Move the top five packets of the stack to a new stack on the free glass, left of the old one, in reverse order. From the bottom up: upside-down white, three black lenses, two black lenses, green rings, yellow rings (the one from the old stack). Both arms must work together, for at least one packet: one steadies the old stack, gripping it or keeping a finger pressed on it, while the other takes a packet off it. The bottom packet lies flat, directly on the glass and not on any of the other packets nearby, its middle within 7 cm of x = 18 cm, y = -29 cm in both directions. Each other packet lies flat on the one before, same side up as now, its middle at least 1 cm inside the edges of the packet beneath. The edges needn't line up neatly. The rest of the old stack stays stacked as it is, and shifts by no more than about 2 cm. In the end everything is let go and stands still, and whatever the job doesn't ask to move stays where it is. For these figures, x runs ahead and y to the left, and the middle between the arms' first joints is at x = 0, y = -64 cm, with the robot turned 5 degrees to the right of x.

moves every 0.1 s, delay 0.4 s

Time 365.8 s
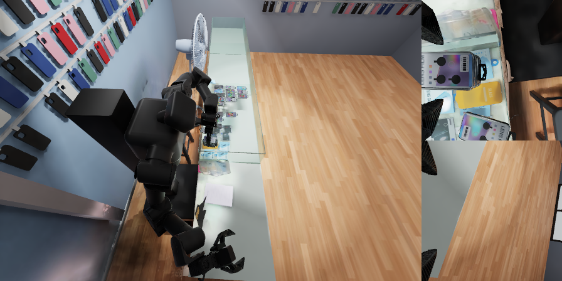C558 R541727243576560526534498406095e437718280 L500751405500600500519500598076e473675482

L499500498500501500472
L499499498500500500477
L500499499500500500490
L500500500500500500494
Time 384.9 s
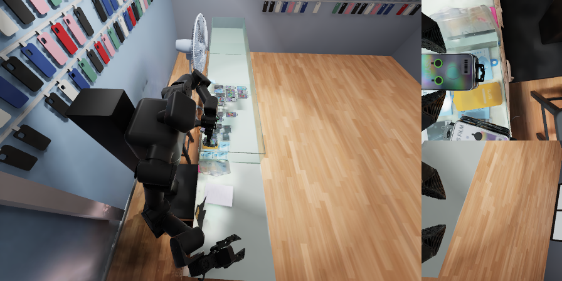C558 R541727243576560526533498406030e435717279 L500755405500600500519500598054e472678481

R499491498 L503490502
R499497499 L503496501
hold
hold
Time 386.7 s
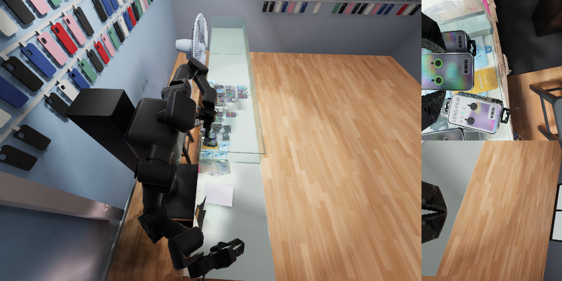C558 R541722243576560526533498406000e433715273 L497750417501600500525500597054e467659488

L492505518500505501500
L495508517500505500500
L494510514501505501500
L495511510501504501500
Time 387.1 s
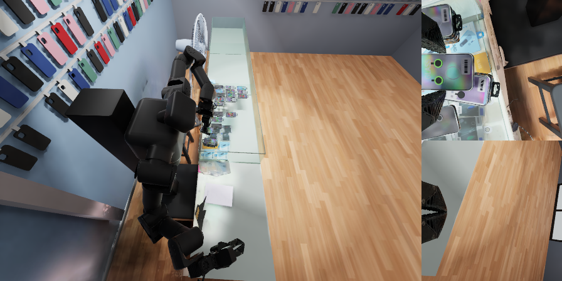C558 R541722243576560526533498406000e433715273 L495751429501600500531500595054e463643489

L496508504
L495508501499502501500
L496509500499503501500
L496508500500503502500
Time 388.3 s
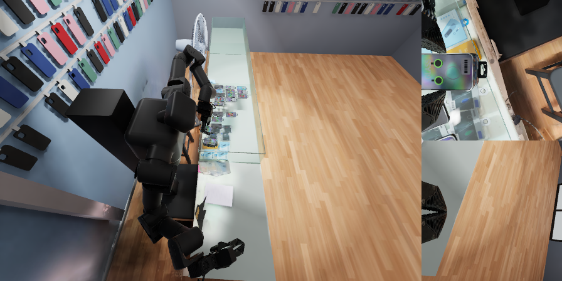C558 R541722243576560526533498406000e433715273 L493758436500600501542499591054e463642490

L497501499
L497501499
L498501499
L498501499
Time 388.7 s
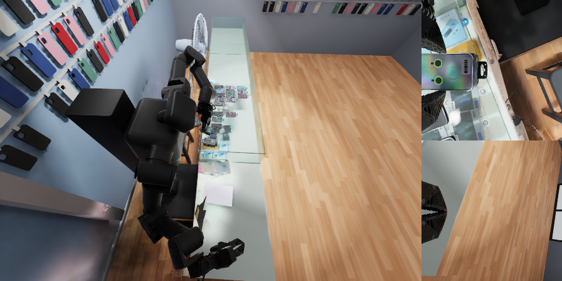C558 R541722243576560526533498406000e433715273 L493759436500600501542499591054e463643490

L498501499
L498501499
L498501499
L498501500
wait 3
R502500503e501500500
R508500510500497499500e503500500
R516500521501494499500e507501499
R523500532501491498500e512502499
R529498543502489497500e516502500
R533498553502487496500e519503500
R536496563502485496500e522502500
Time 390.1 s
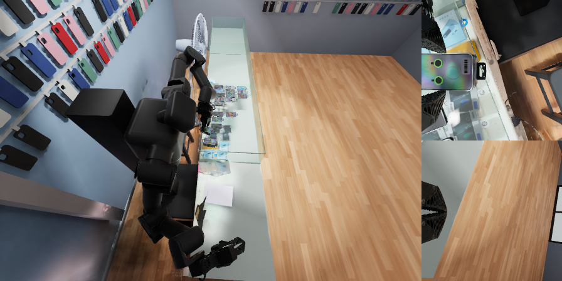C558 R542722246576559527535498407000e434715273 L493760436500600501542499591054e463643490

R535495573502483496500e524502499
R532493581502481496500e526501499
R527493588502480496500e527500500
R522493593502479495500e528499501
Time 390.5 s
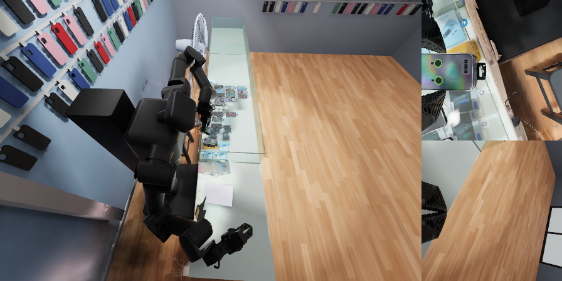C558 R555722267572555542552498414000e441716273 L493760436500600501542500591054e463643490

R514494597501478496500e529498501
R504496599500478497500e529497501
R495497600500477497500e529496501
R485501597499477497500e528495501
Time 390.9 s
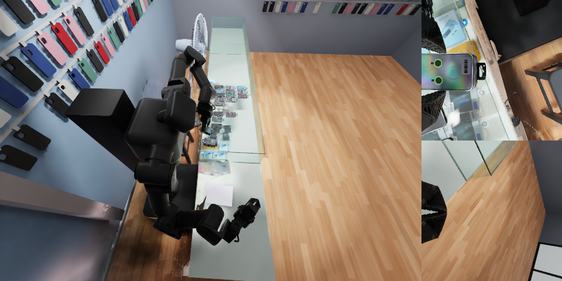C558 R565720297563550560570498429000e450716273 L493760436500600501542500591054e463643490

R477505592498478498500e527494500
R468509587497478499500e526493500
R461514579496479499500e525493500
R456519569496480500500e522492500
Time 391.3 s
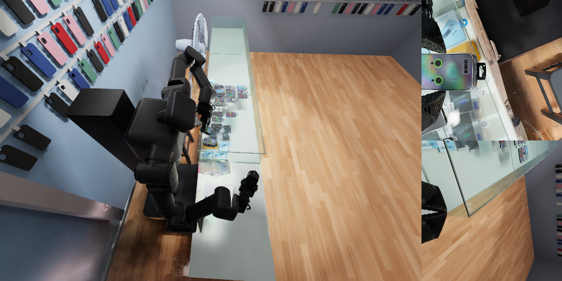C558 R565719341541547578590494456000e462714273 L493760436500600501542500591054e463643490

R452524560495481501500e521492499
R450527550495483501500e520491498
R449528540494484501500e517491498
R451531530493485501500e516492498
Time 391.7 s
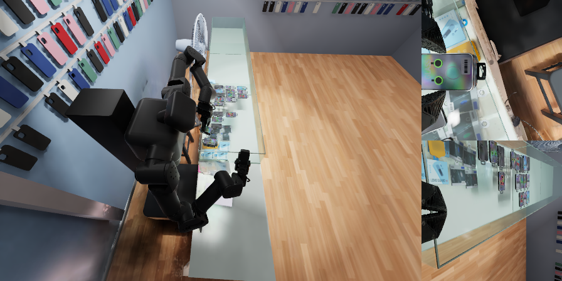C558 R552723370520550584598493481000e470712274 L493760436500600501542500591054e463643490

R454531523494487501500e514492498
R457530515494489502500e512492497
R462529508494491502500e510493497
R469525505495492501500e509494498
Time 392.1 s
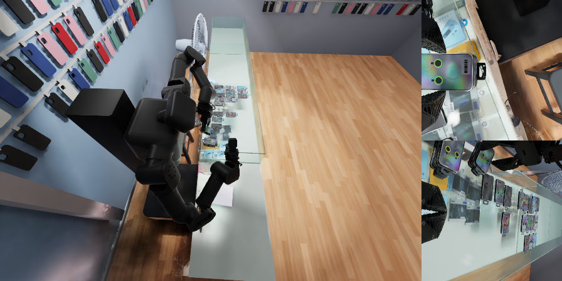C558 R531734389500556583600494504000e477709273 L493760436500600501542500591054e463643490

R475521502496494501500e507495498
R483514500497496501500e506496499
R490509499498497500500e504497499
R497504500e502499500
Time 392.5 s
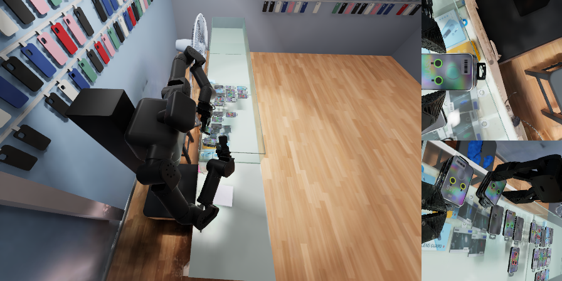C558 R515746395486562578598498519000e482707273 L493760436500600501542500591054e463643490

hold
hold
hold
hold
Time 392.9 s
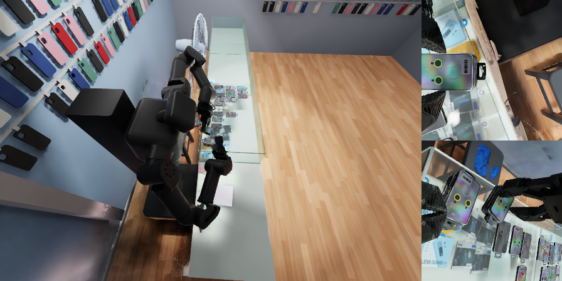C558 R508750396482564575597500524000e483706272 L493760436500600501542500591054e463643490

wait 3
L500499500500501500523
L500498500500501500523
L502491496500498499518
L503484493500496499508
L508486481500496499500
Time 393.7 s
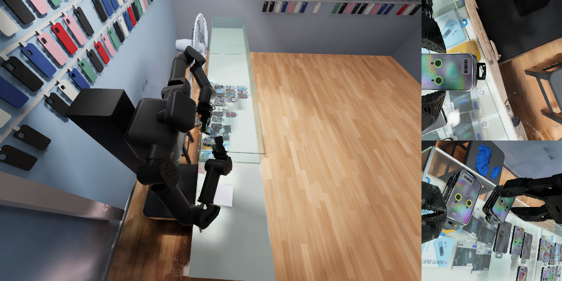C558 R508751395482564574597500524000e483705272 L493760436500600501542500591056e463643490

L512492470500496499500
L510496470498497499500
L509498470499497499500
L510499467500496499500
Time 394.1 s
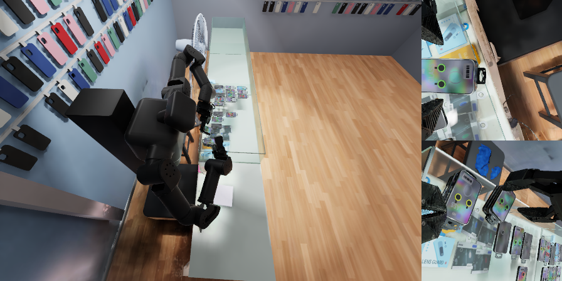C558 R508751395482564574597500524000e483705272 L493755433499600502538499592076e463645489

L507500473498497499500
L506499483499497499500
L506499485500496500500
L505500479499495500500
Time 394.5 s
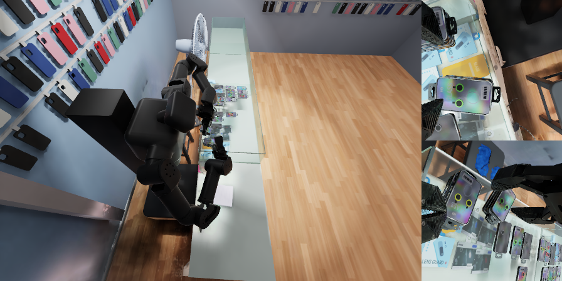C558 R508751395482564574597500524000e483705272 L495755423499600502535499594076e466656489

L506500481499495499500
L503499488499497500500
L503500489500497500500
L504501489500496500500
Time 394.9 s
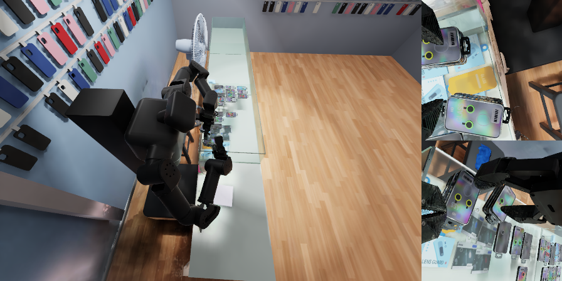C558 R508751395482564574597500524000e483705272 L497755415500600501530499595076e469667486

L502500489499497500500
L503501493500497500500
L502502493500497500500
L502502493500497500500
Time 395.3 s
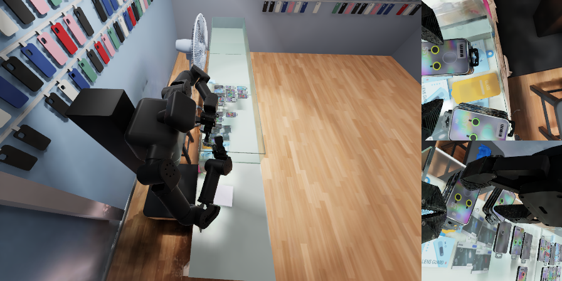C558 R508751395482564574597500524000e483705272 L499755410500600501525499597076e470673484

L502501495
L501502496
L501504498
L501505498
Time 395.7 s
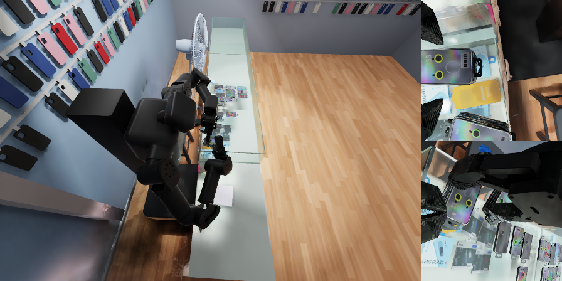C558 R508751395482564574597500524000e483705272 L499755407500600500521500598076e471677482

L500504498
L500502498
hold
hold
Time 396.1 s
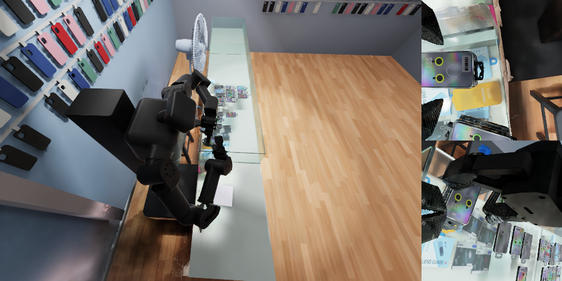C558 R508751395482564574597500524000e483705272 L500757406500600501520499598076e471679481

hold
hold
R499501502 L499501500500499499489
R497501504 L497502500500499499489
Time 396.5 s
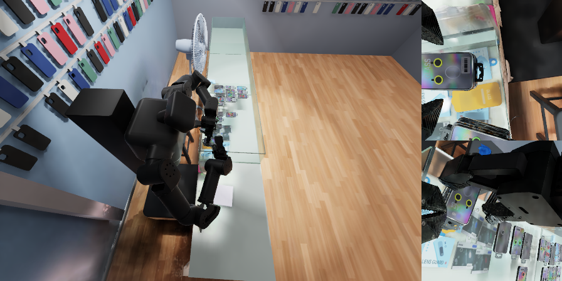C558 R508751395482564574597500524000e483705272 L500758405500600500520500598076e471680481

R496502506 L496501500500499500491
R496502506 L498500500
R495503505 L500500504
R495503505 L501500509
R496503504 L502500511
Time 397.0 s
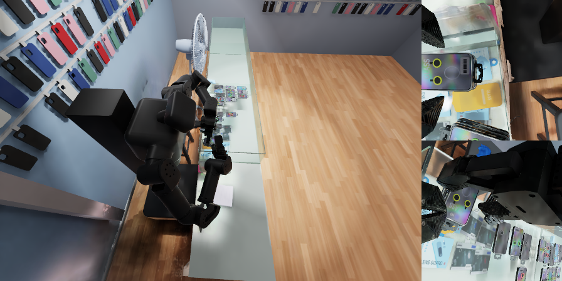C558 R508751397482564574597499524000e484706273 L499758405501600500519499598068e471679481

R497502503 L503500510
R498504501 L502500509
R499506500 L502499509
R499508501 L502499506
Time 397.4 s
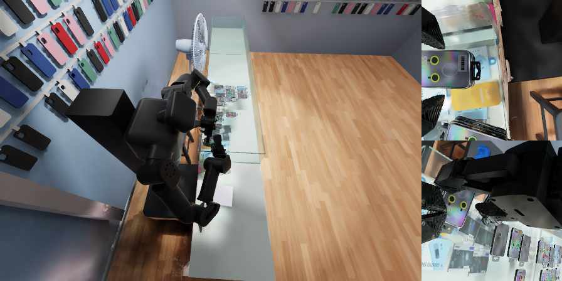C558 R506751399482564574597499525000e484707274 L499758407500600500518500598066e470677482

R500509502 L501499502
R499506501 L501500500
R499505501 L500500499
R500505502
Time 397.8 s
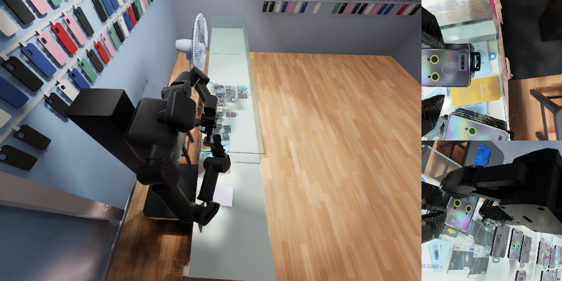C558 R506753399482564574597499524000e483707275 L500758410500600501518499598066e470674484

R500505502 L500499499
R499504501
R499505499
R499506498
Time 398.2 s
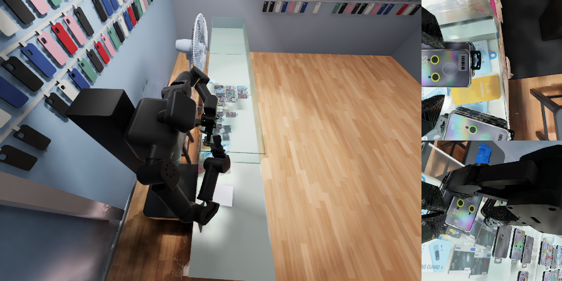C558 R506755400482564574597499524000e483707275 L500758410500600501518499598066e470674484

R499505498
R499505497
R499505497
R499505497
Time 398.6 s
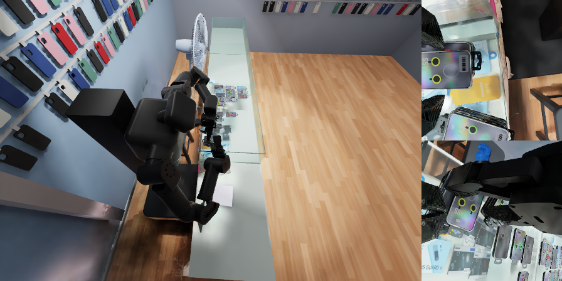C558 R506756401482564575597499525000e483708276 L500758410500600501518499598066e470674484

R499505497
R499505497
R499504497
R499504497
R499504497
R499504498
R499504498
R499504497
R499504497
R499504498
R499504498 L500499499500498501482
R499504497 L501498499499497501482
R499504497 L502499500499498500486
R499504498 L501500501500499500494
R499504498 L500500501500500500494
